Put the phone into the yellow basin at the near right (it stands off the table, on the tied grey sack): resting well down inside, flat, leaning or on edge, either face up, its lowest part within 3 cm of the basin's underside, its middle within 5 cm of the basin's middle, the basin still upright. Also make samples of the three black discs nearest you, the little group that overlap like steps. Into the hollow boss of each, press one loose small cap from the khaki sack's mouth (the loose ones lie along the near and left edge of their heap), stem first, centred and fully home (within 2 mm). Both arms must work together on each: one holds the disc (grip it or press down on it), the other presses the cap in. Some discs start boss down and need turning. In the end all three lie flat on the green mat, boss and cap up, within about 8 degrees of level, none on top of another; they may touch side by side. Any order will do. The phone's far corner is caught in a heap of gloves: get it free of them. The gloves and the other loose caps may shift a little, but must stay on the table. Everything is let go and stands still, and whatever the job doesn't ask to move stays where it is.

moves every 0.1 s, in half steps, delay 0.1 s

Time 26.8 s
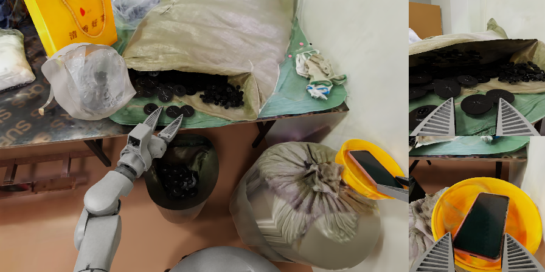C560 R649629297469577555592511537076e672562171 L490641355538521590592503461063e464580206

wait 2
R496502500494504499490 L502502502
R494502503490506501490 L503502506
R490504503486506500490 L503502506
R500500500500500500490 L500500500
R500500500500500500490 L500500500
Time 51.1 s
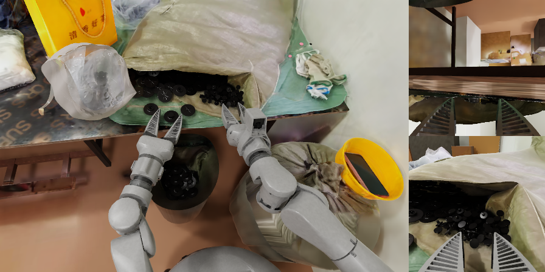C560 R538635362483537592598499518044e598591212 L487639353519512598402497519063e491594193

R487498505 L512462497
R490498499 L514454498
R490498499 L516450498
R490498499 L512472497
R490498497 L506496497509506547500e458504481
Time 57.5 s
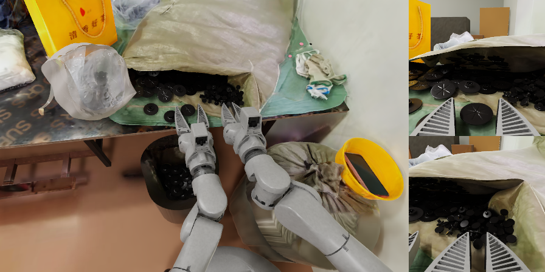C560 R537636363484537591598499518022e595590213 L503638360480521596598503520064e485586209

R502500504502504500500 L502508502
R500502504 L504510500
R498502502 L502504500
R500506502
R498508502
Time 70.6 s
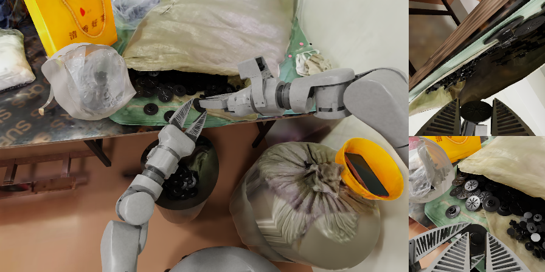C560 R515620352436566539569527567022e603563246 L510626354542502591425444536048e472587200

R499482506500500504484
R500486504
R499488506500502502506
R496496504500502502505
R492500503
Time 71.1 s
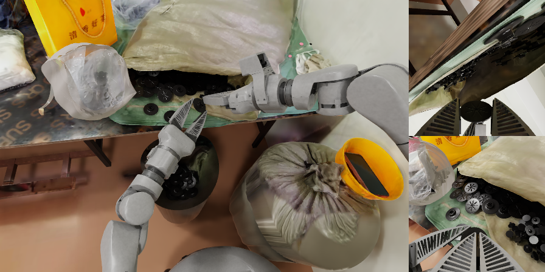C560 R515619353436566539569527567002e603562247 L510626354542502591425444536048e472587200

R492502503
R492504503
R492504503
R494506501
R494508501
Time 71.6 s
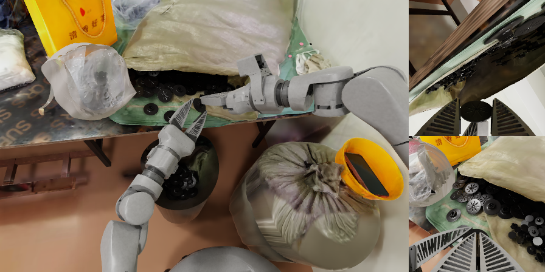C560 R513620353435565539569529566002e602562246 L510626354542502591425444536048e472587200

R494508499
R494510499
R494512499
R496510498
R498506498
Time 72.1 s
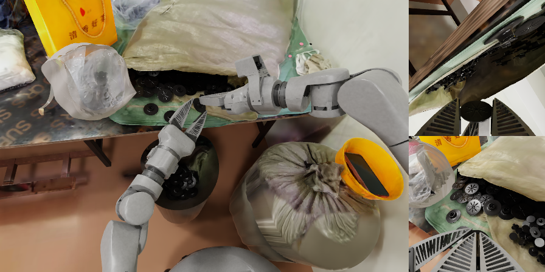C560 R512621354435565540569529566002e601562246 L510626354542502591425444536048e472587200

R504496496
R513486495
R517480496 L498510500493498489490
R518476498 L494522499484496478490
R540472502 L490532499481496474490
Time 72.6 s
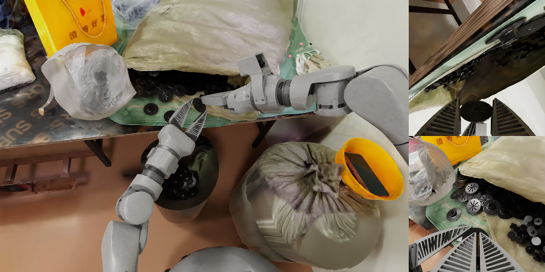C560 R514619353436566539569527567002e603562246 L509627354542502591422449537048e473588200

R564474503 L490534497481496474490
R552484502 L494528499488496483490e531512495
R540496500504510498540 L494528499486496482490e537514494
R536502498510518497540 L510528497483498474490
R535520492513522493526 L498528500481496472490
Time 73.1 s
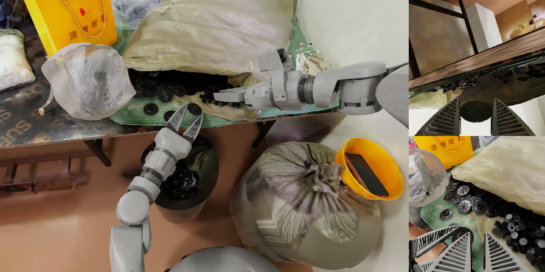C560 R525614354438565545572524565029e610565244 L507633354540506592413470540048e479590199

R529530489513526491507 L492532499481494474490
R521530488515526492500 L492530499481494474490e534508498
R518530486515526494500 L494530497481496476490e536506500
R523524492517528494500 L510520501490498485490
R525522495517528494500 L506514503
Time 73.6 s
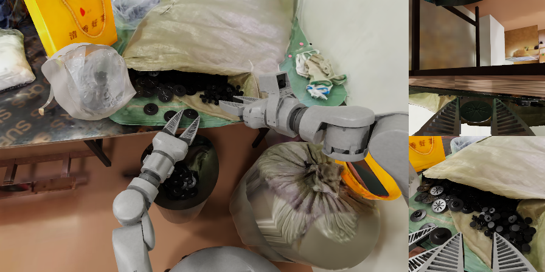C560 R533620353457562566587509549044e610580230 L505640353538511592408496539048e484592198

R525522497517528492500 L502512500498500500518
R525524497517528492500 L498506500500500500518
R503520488510514497500 L496506500500500500514
R489514487 L496504500e512500501
R493504493 L494502501e516502500
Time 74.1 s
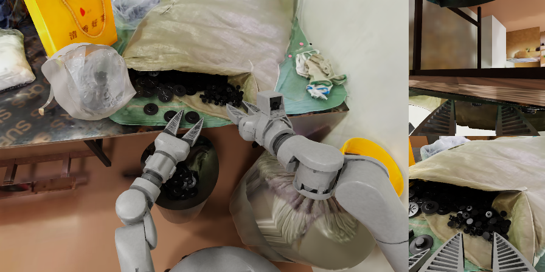C560 R540624354475554580595499530044e606589218 L505641353538512592408497539063e485591200

R492502495 L510498501
R492502495 L502488500
R492504495 L496480498
R494502497 L498472496
R496502498 L499468494
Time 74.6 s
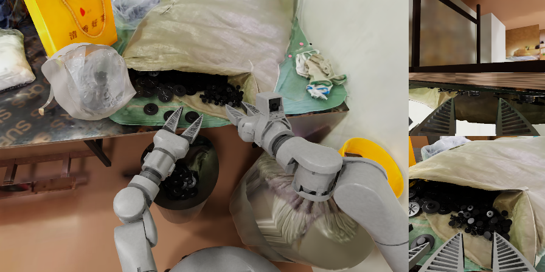C560 R539624353474554580595499531044e606589218 L505637354538511592408497539063e488592198

L496460496
L495458493
L495480493513504544500e476506479
L492504495533510586500e435498487
L471522489541512605500
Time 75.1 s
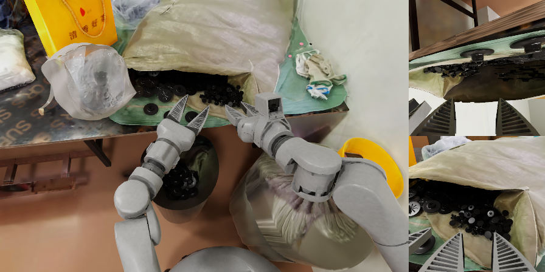C560 R539624353474554580595499531044e606589218 L508625355539510591412476540063e489593194

L475516491541514605500
L478510496541514605500
L476510497541514605500
L474506499541514605500
L472500503543514605500
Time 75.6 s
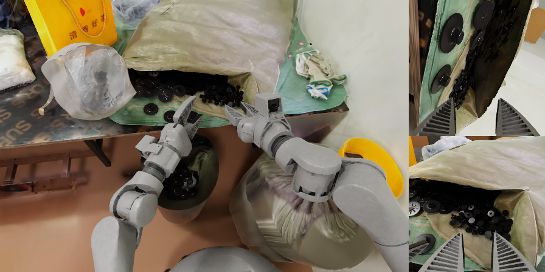C560 R539624353474554580595499531044e606589218 L509626353541512590477406524063e472590194

L465500506543510605500
L461496510545510605500e470486497
L460490512545510605500
L466490512545510603500
L464484514547510604500
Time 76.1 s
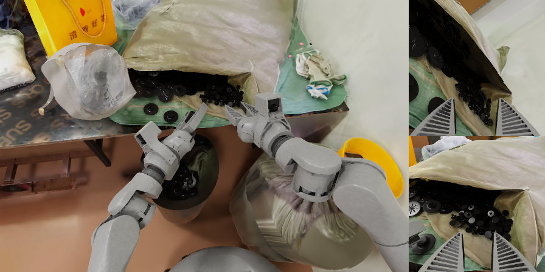C560 R539625353474554580595499531044e606589218 L511628351543516589563424484063e463586195

L460478518549508604500
R477508508 L439478524531492568500
R460516514 L421482526513478530500
R454512517 L429488520504476515500
R474502513 L448486516503484508500
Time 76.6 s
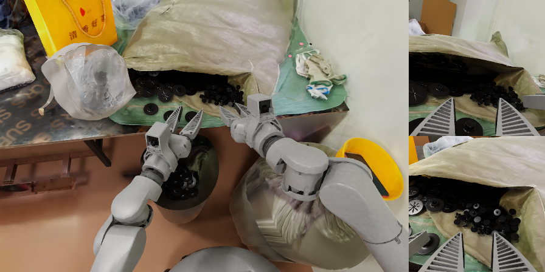C560 R534628354474555580595499531044e603588218 L506630352533519592593476471063e459583195

R479500512 L454484517503486506500
R479502512 L450486517503484508500
R477504512 L452486515505484509500
R481502510 L458484516505486507500
R485500508 L460484516503488506500
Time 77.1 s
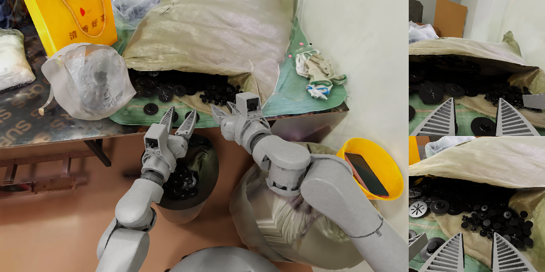C560 R528629356474554580595499531044e598586220 L500631353525520595596481479063e460584193

R487498507 L460486514503490506500
R489498507 L462484514503490506500
R489500507 L460484514503490506500
R489500507 L464484514504490504500
R489498505 L464484514504490504500
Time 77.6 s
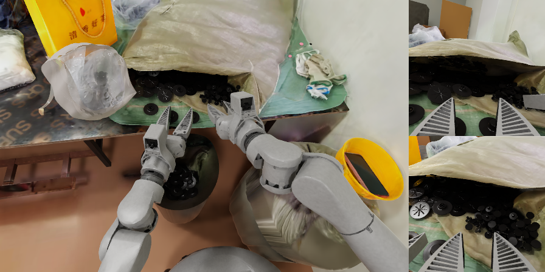C560 R525630357474554580595499531044e595585221 L497632353520520596597483483063e460584193

R494496503 L466482514504492504500
R498496504 L468482513504492504500
R502498504 L470480513504494504500e508506497
R502496504 L472480513504494502500
R500496502 L477484512504494502500
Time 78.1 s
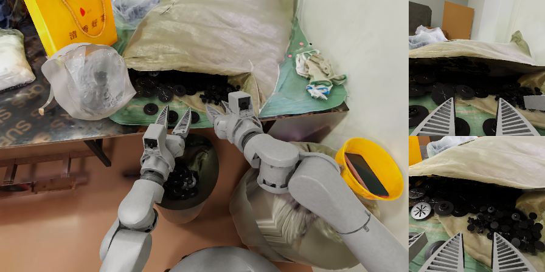C560 R524631358474554580595499531044e594585222 L496631353519520596597484485063e461585193

R500496502 L475486511504494504500
L477488510
L485490506
L492494503
L496496502
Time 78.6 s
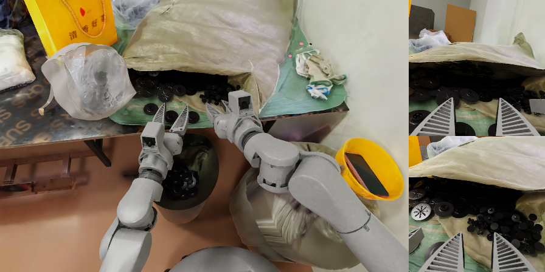C560 R524630358474554580595499531044e594585222 L494630354516519597598485487063e462586193

hold
hold
hold
R483510510 L472506503499488506500
R466520518 L443512506499474512500
R472510515 L464508502499482508500
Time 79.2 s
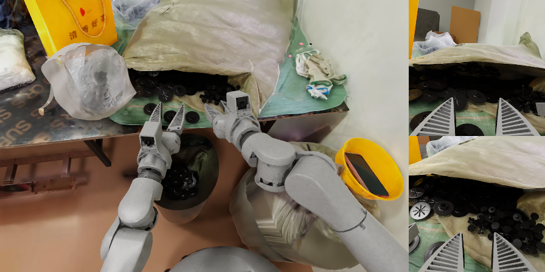C560 R523632359475555580595499531044e593584222 L489630355509520598599489493063e462586193

R484502514 L474510501499486506500
R492506515 L464514502499482510500
R492508515 L465512504499482510500
R495502510 L483504504502492504500
R495500508 L486504502502494504500
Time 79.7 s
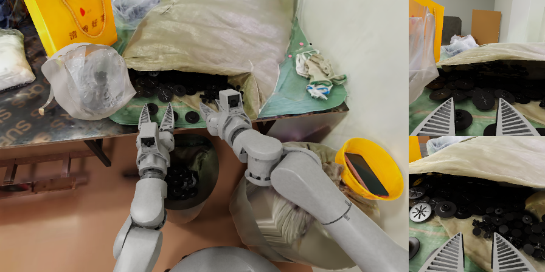C560 R519634362475555580595499531044e589581225 L479633356492520598600496509063e466587194

R495502508 L484506502499492506500
R497504508 L484504502500490504500
R497502508 L488504503500492504500
R497500506 L492504503500494504500
R495500506 L494502503
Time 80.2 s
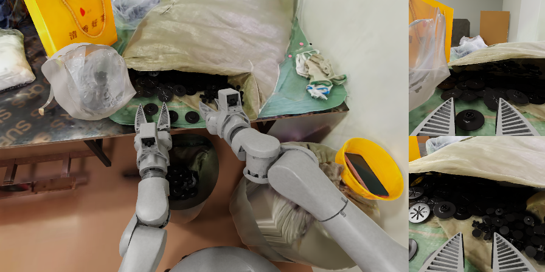C560 R519635364475555580595499531044e588580226 L474634357484520597599500516063e468587196

R495500506 L494502503500496502500
R498500504 L492502501
R498500504 L494502501500496502500
R498500504 L494502501
hold
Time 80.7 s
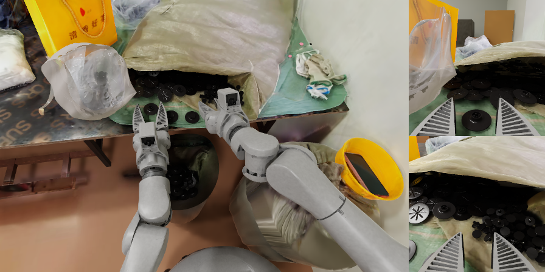C560 R519636364475555580595499531044e587579226 L472634357480520596598502519063e469587197

hold
hold
hold
hold
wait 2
R500500500500500498480 L500504502
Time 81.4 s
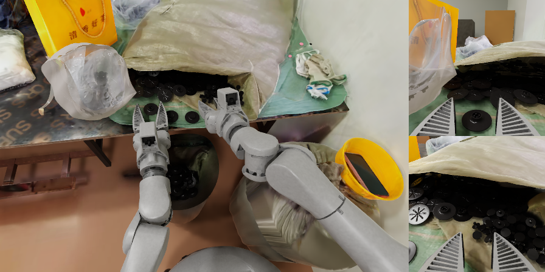C560 R518636365474554580595499531044e587579226 L472634357480520596598502520063e469587197

R500502500500502498480 L500506504
R500502500498502500491 L501508506502502500500
L501508506502504500500
L499508506
R502504500 L497508506
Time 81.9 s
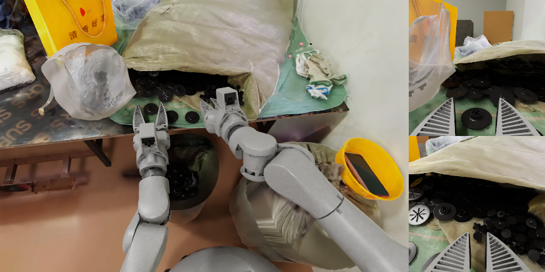C560 R518636365475554580595499531023e586579226 L472636358481519596598502518063e469587199

L499508506500502500500
R500502500500504500500 L502508504
L500508504
R498500502 L502510502
L502508502
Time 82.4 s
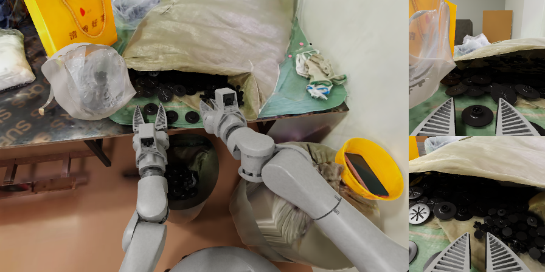C560 R518636364476555580596499530023e585578226 L471639359482519597598503518063e470586201

L502508502
R500498502500504500500 L500508502
R500500502 L502508502
R500500504 L502508500
R504504504 L502504500
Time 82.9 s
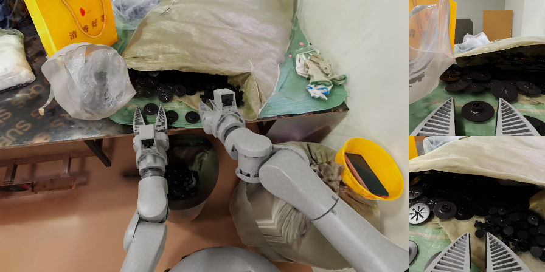C560 R517637364477555580596499528023e584578226 L471641359482519597598503518063e471585203

R502508504
R500506502
R500506502
R500508502
R500506500
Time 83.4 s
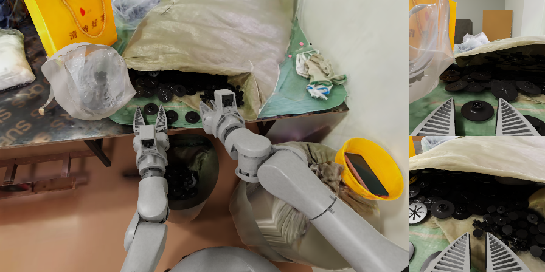C560 R518638365477555580596499528023e583578226 L471641359482519597598503518063e472585203

R498506500
R496508502
R496508504
R493504505
R493502505
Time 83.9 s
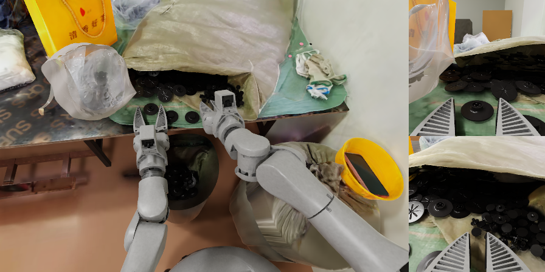C560 R518640366478555580596499527023e582577227 L471641359482519597598503517063e472585203

R493500505
R493500505
R491502505
R491502505
R491500505
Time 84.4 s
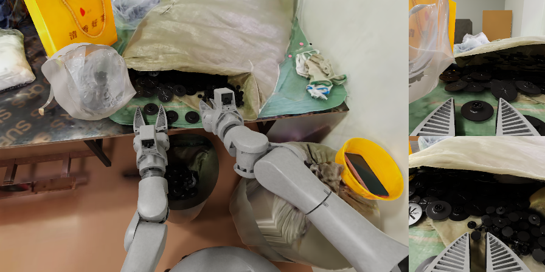C560 R518640368478555580596500527023e580574228 L471641359482519597598503517063e472585203

R491500505
R491500505
R491500505
R491500505
R491500505
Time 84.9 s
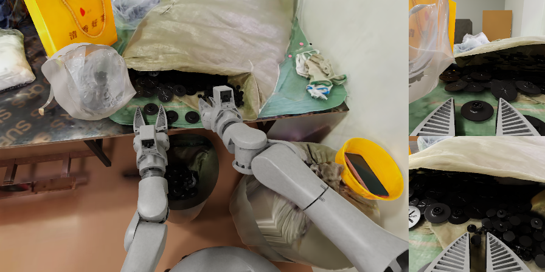C560 R517640370478555580596500527023e578572230 L471641359482519597598503517063e472585203

R493500505
R496500504
hold
hold
hold
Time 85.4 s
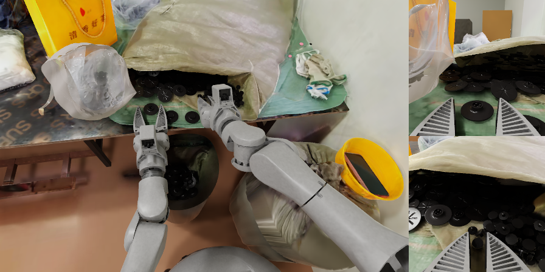C560 R516640371477555580596500527023e577570231 L471641359482519597598503517063e472585203

hold
R498500500502502498487 L500500500500502500471
R498500500502502498487 L500500500500502500471
R496500498500500498493 L496500500500500500487
R496500498 L496502500500498500492
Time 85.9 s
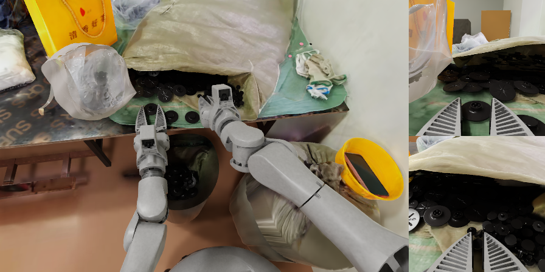C560 R516640371478555581596499527015e576569231 L472641359483519597599503516043e471585203

L496500500500498500492
L498500500500500500492
R500496496500500500506 L500494500
R503490494 L500486500
R503486488 L506478499
